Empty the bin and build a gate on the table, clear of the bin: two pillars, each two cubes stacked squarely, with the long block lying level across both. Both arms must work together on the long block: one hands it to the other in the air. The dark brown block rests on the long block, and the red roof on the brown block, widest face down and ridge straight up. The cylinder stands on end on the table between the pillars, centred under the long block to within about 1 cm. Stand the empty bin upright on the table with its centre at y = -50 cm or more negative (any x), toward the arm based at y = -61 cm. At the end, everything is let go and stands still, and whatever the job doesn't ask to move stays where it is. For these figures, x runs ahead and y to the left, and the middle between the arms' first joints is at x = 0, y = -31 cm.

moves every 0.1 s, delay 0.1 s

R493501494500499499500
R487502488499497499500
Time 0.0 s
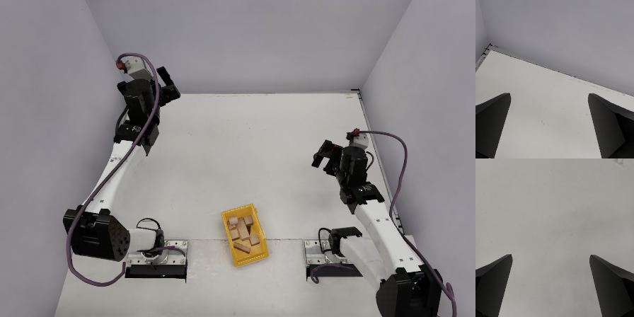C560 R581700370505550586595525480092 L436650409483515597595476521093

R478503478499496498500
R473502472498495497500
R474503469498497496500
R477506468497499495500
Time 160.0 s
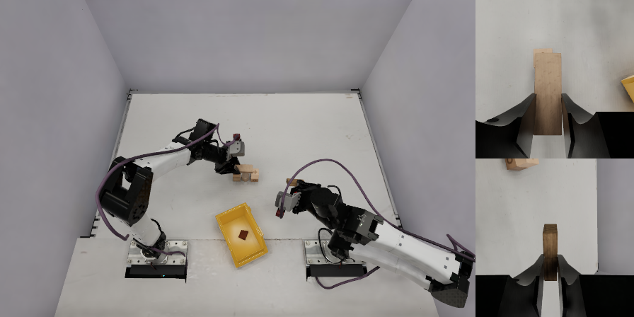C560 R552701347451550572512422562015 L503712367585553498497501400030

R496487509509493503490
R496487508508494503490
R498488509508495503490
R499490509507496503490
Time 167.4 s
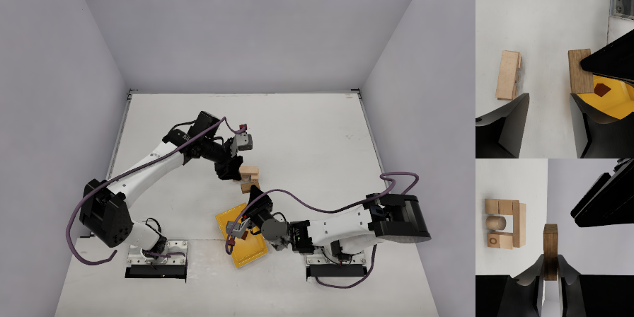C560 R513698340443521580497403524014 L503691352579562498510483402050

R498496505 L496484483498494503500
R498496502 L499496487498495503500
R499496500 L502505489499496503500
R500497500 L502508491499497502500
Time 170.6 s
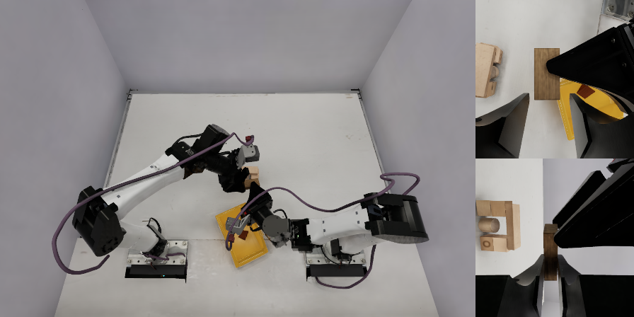C560 R512697342443519580500402522014 L506694343576565500517480403050

L506507501
L505506501
L504505501
L503504501
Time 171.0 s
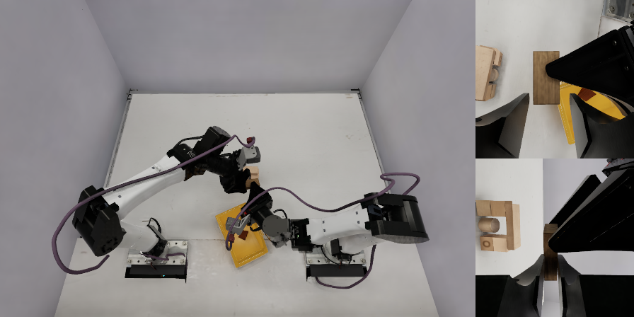C560 R512697342443519580500402522014 L507695343576565500517481403050

L503504501
L502504501
L502504501
L502504500
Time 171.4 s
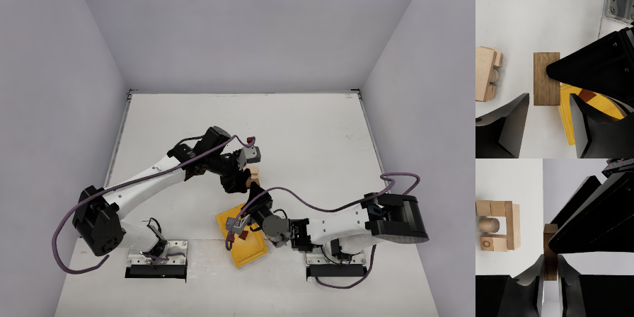C560 R512697342443519580500402522014 L508695343576564500517481403050

L502503500
hold
hold
hold
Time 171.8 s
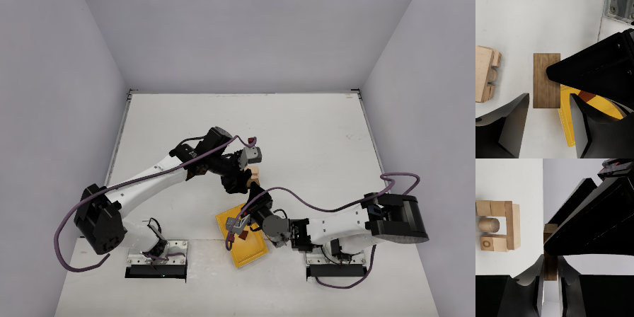C560 R512697342443519580500402522014 L508696343576565500517480404050

hold
L500499501501500500460
L500499501501500500460
L500499500501500500460
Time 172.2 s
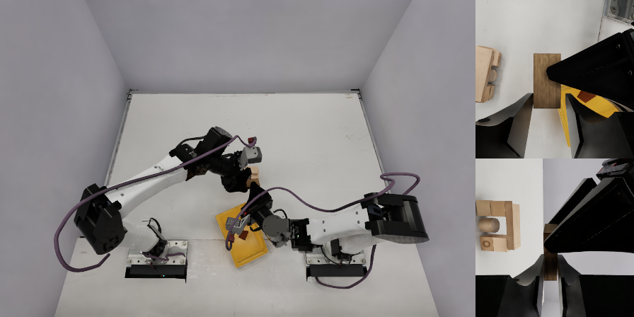C560 R512697342443519580500403522014 L508696343576565500518480404035

L500499500500500500471
L500499500500500500471
L500499500500500500471
R499500500500500500536
R500500500500500500536
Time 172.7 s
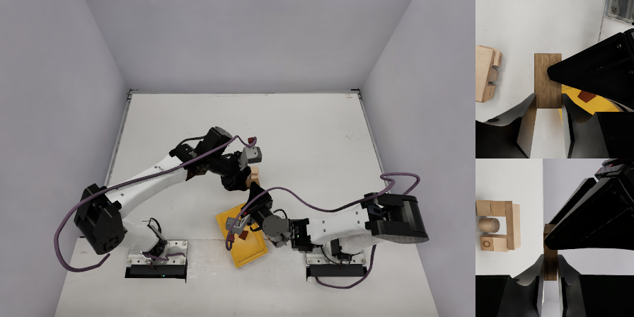C560 R512697342443519580500403522016 L508696343576565500518480404030

R499500500500500500532
hold
hold
hold
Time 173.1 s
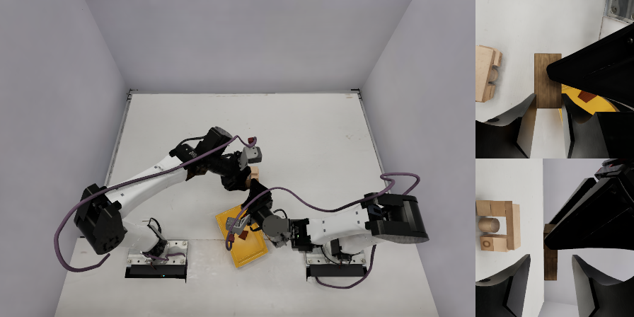C560 R512697342443519580500403522049 L508696343576565500518480404030

hold
R500499494 L497495501
R501498488 L494491502
R506496478499501500500 L491489510502501500490
R511493471498502501500 L489488517504504500490
R516494478495506504500 L491498529507507499490
R519496490493509506500 L494511534508511499490
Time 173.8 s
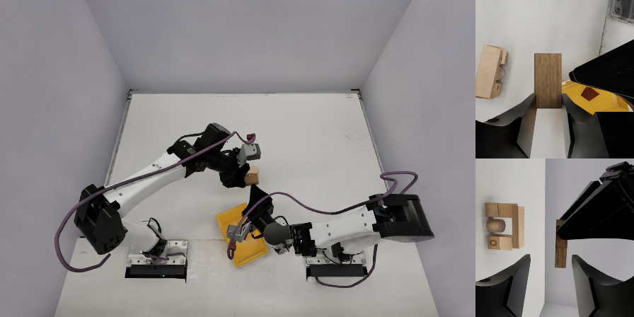C560 R512696335440519578499403524049 L506693347575566503518483403030

R520499501491512506500 L497522535509514499490
R514498502493510505500 L499516523507513499490
R513496504492510507500 L502512525509513497490
R515497506490511508500 L505509529511514494490
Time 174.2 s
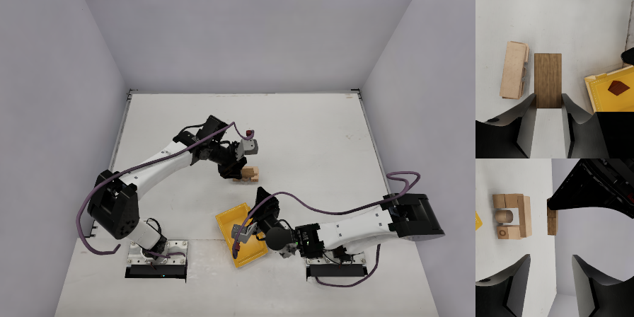C560 R517697334444523580505405531049 L504701357573569500512488401030

R517497508489512509500 L505512534511514494490
R520496510486514512500 L504523532509512495490
R522498511483515513500 L504528526507510495490
R523500511481515514500 L505523517505508494490
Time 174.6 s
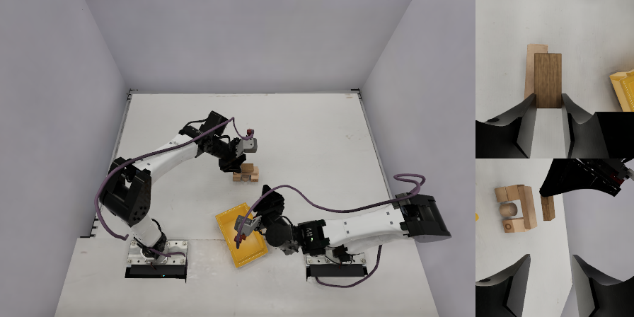C560 R522696336450527582517410540049 L504708366573569499503495400030

R523502510480514515500 L504517512504506494490
R522504508479513515500 L502510506502504495490
R522505507479512514500 L501505501501503495490
R520504507478512514500 L501502498500503496490
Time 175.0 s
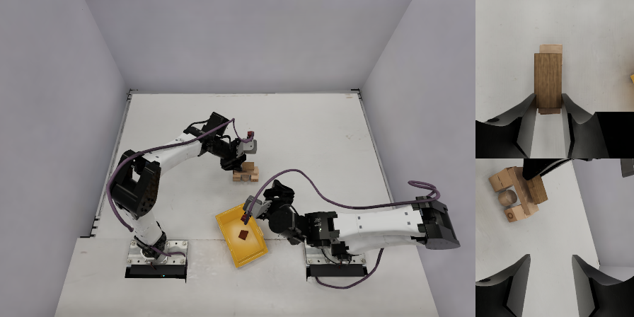C560 R529696341458535584537422551049 L505714370574567499499500400030

R520504506478512515500 L500502497499503496490
R519504506478512515500 L499502496498503497490
R519504504478511515500 L499502496498502497490
R518503504478510515500 L499502496498502498490
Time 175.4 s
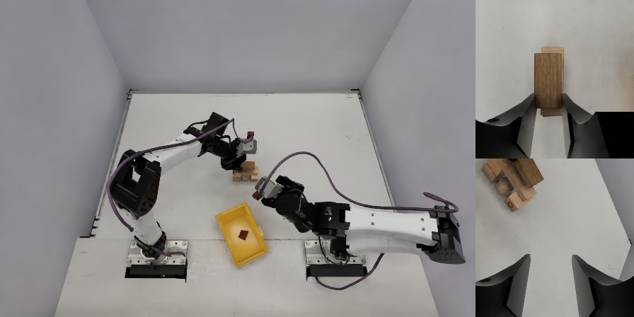C560 R537697345464546581555440558049 L506714371575566499498501400030

R517502504479510516500 L499502496
R516501504479510516500
R514501503479509516500
R513500503479508516500
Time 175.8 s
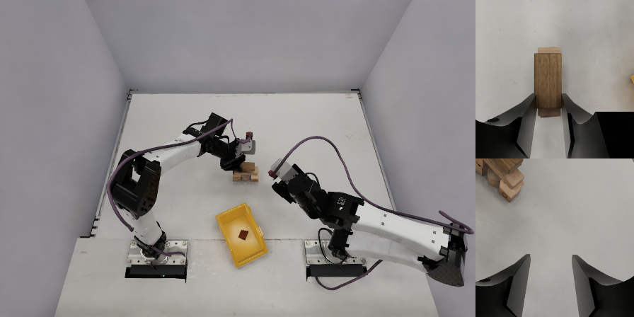C560 R545698349469556577572461558049 L506714370576565497496500400030

R510499502480507516500 L499502500
R504498499484504513500 L498502500
R501497498487502511500 L498501500
R498496498489500510500
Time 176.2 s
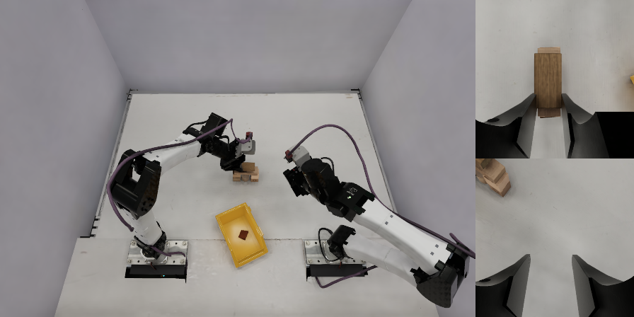C560 R551700351470565570583481553049 L506714370576565497496500400030

R501496500490501509500
R502495502491502508500
R499495501492501507500
R498495501493501507500
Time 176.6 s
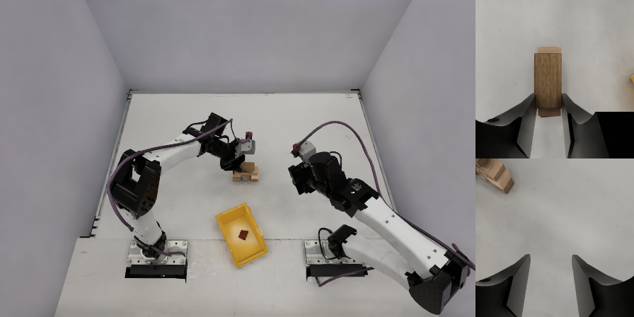C560 R554700352468569565586492551049 L506714370576565497496500400030

R499495502493501507500
R499494502494501506500
R498493502496500504500
R495493500498499502500
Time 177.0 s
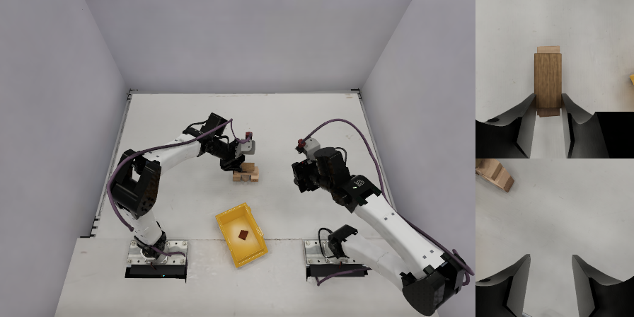C560 R555701352467571562588500548049 L505714370576565497496500400030

R494493500
R495493501
R494492501
R495493501
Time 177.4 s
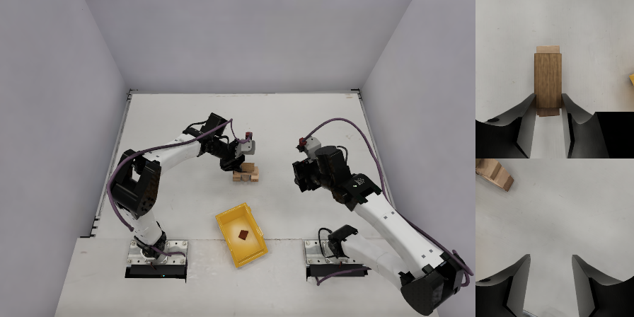C560 R555700352467572561588501547049 L505714369576565497496499400030

R496496500
hold
hold
hold
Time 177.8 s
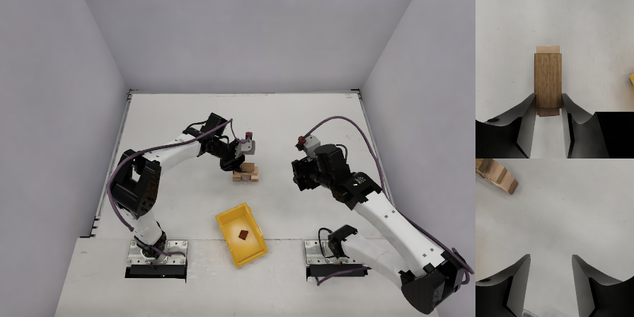C560 R554699353465572561588501548049 L505714369576565497496499400030

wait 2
L500501501
L500502501
L500505501
L500507501
L500509501
L500510502
L501508503
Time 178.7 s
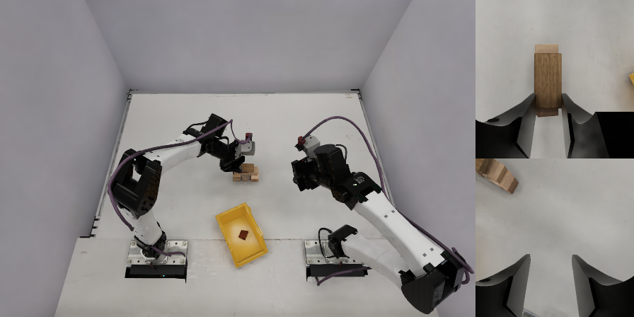C560 R554699352465572560587501548049 L505716369576565496496498400030

L501505503
L501503503
L501502503
L501501503
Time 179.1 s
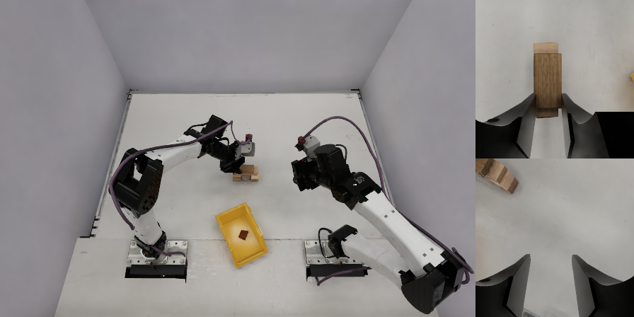C560 R554699352465572560587501548049 L505717369575565496496498400030

L501501503
L501501503
L500501502
hold
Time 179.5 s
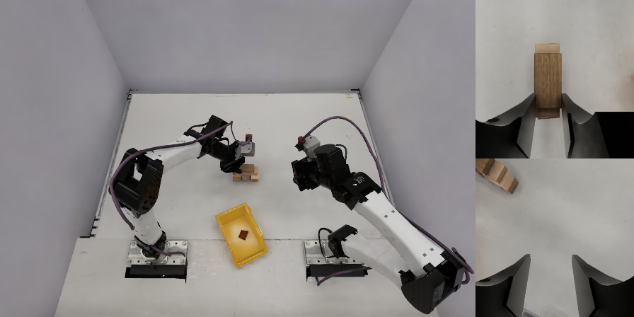C560 R554699352465572560587501548049 L505717369576565497496499400030

hold
hold
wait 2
L500501500499500500521
L500501500499500500521
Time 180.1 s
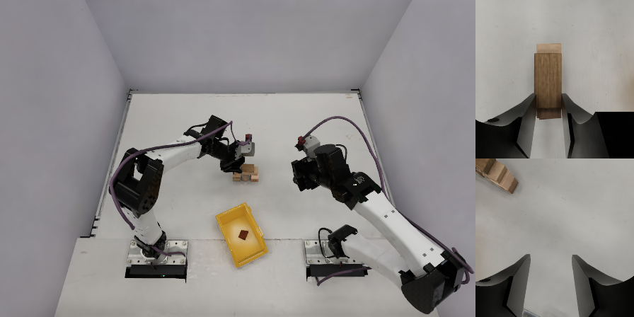C560 R554699352465572560587501548049 L505717370576565497496500400030

L500500499499500500520
hold
L501498499
L501498499
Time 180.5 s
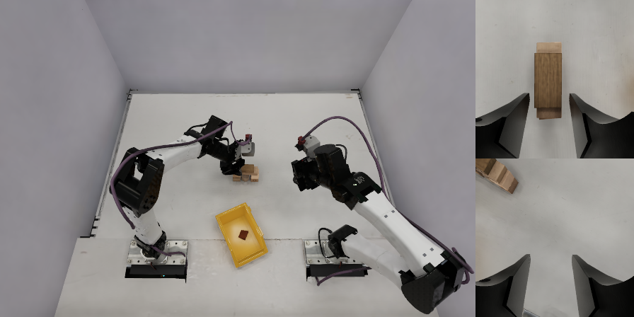C560 R554699352465572560587501548049 L505718370576565497496499400049

L501498499
L501495499
L501491499
L500483499
L500474500
L502464495501500500500
L502458489
L502465473502499503500
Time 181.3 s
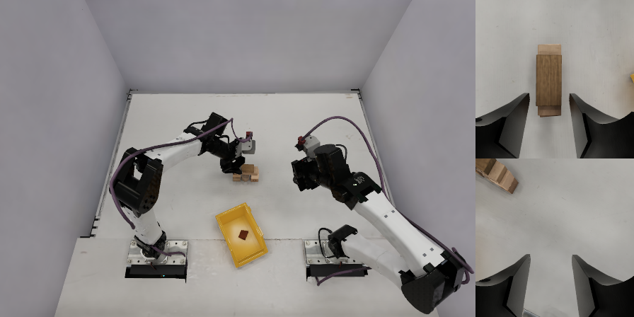C560 R554699352465572560587501548049 L505714370575566496496498400049

L503474461502498505500
L504484455502497506500
L502497450500496508500
L499503454500494509500
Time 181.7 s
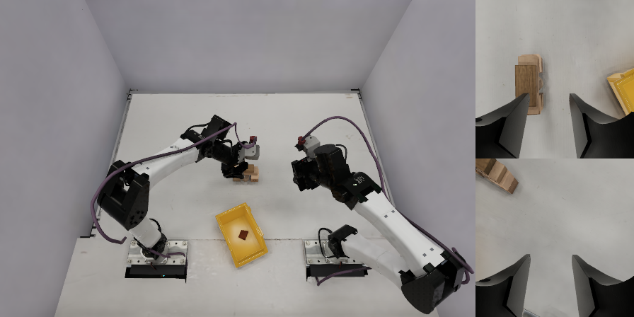C560 R554699352465572560587501548049 L507707359574567496495500400049

L501504457501493508500
L501500470502493506500
L502498472503492505500
L503497472504492504500
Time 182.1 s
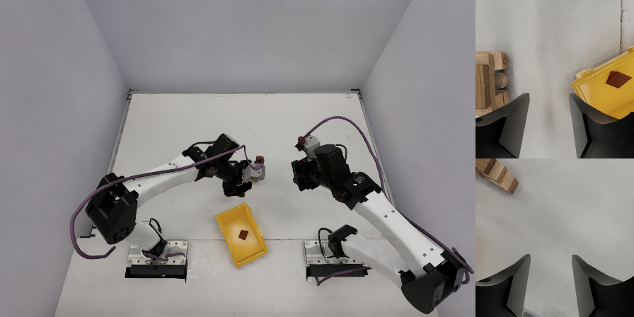C560 R554699352465572560587501548049 L507709344568574496496498400049

L503500464504492505500
L504498470503493504500
L504497473504492504500
L504499473504491504500
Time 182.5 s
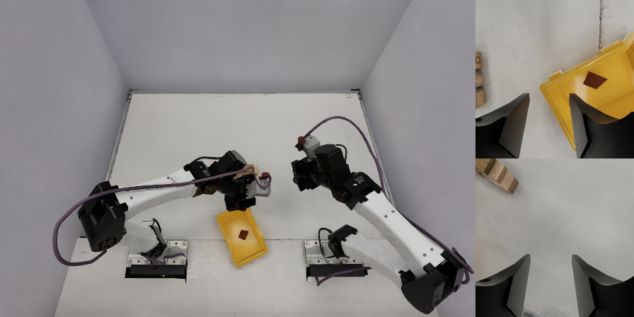C560 R554699352465572560587501548049 L509710332563577497497499400049

L503501465504491505500
L503499471503493503500
L503498473504491503500
L502500473504490504500
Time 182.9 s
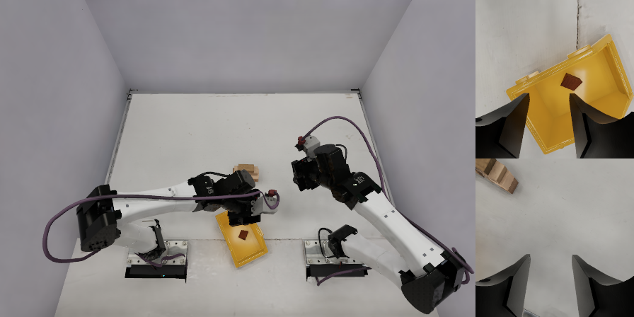C560 R554699352465572560587501548049 L510711321559581499498500400049

L502502465504490505500
L501501471503492504500
L498508479502490504500
L497515486503490504500
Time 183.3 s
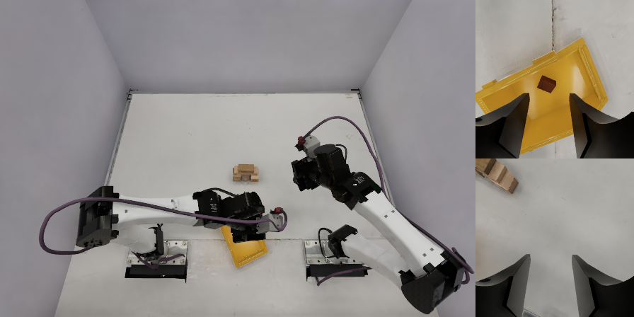C560 R554699352465572560587501548049 L512712309555583501499502400049

L497515491503491504500
L498520498503494503500
L501518509502494500500
L502518513503494498500
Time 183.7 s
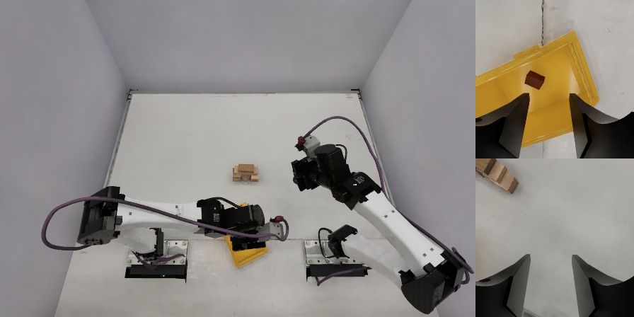C560 R554699352465572560587501548049 L510717305551586503503502400049

L503516514503495497500
L506512512503496497500
L507506511503497497500
L507505510503497497500
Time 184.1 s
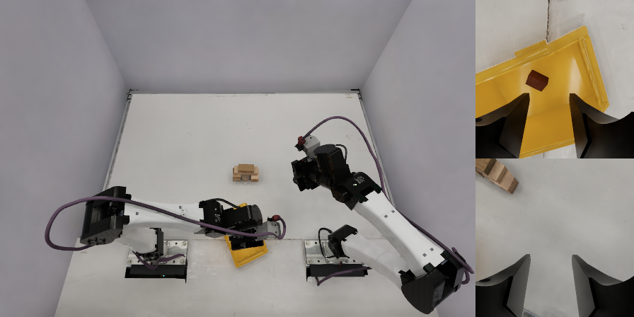C560 R554699352465572560587501548049 L509722307550587505506502400049

L505506509503498497500
L504508509503498497500
L503509509503499498500
L504506509503499498500
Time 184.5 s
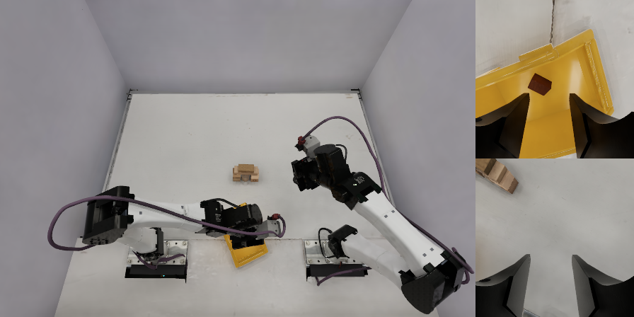C560 R554699352465572560587501548049 L509724308550586506507502400049

L504503508503499498500
L505501506503499498500
L504500505503499498500
L503501505502499498500
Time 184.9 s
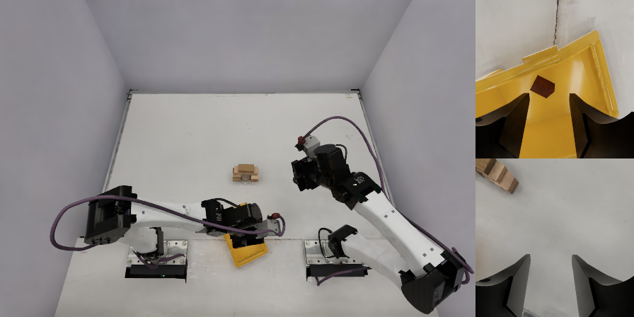C560 R554699352465572560587501548049 L510726309551586506507503400049

L502500505502499498500
L502500504
L502499503
L502499502
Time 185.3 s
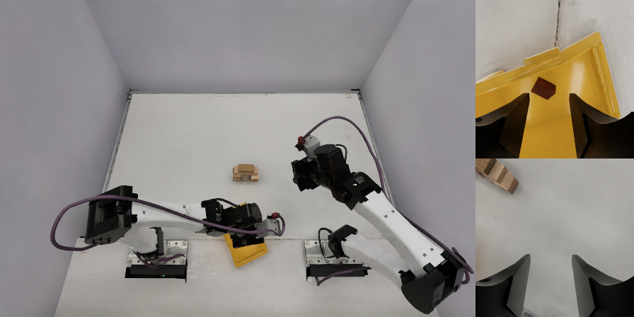C560 R554699352465572560587501548049 L510726310552585507508503400049

L501499502
hold
hold
hold
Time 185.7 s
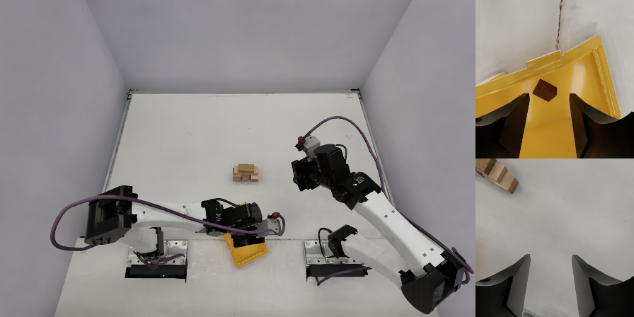C560 R554699352465572560587501548049 L511726310553585507508504400049

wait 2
L499501501501499500500
L499502502501498499500
L499504503502497499500
L500505503502496497500
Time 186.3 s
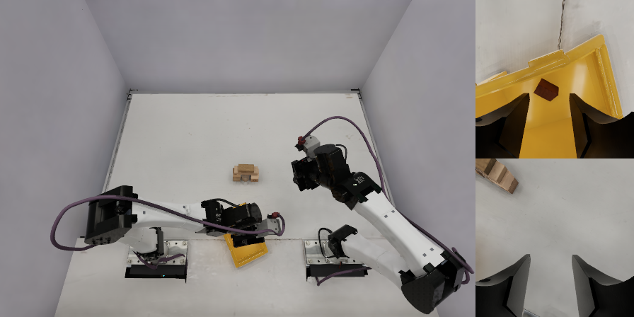C560 R554699352465572560587501548049 L510726311552585509509505400049

L502504503502496497500
L503504502501497497500
L504503500500498497500
L505504499500498497500
